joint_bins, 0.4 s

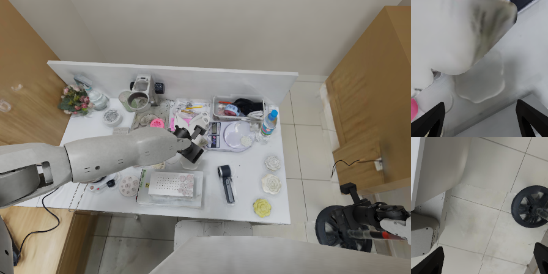R joints -10 -88 77 112 -79 -20 -18, 204 -452 135, 15 4 -99, 29 -96 0, 89. L joints 46 43 -94 -92 87 45 -29, 446 124 101, 11 -10 -99, -60 -80 2, 70. Torso joints -88. Base. Head 0 66. Camera 160 60 935, 40 0 -92, 1 -100 1

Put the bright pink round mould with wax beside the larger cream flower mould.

128 128 128 128 128 128 128 254 132 140 125 139 118 128 152 203 128 128 128 128 128 128
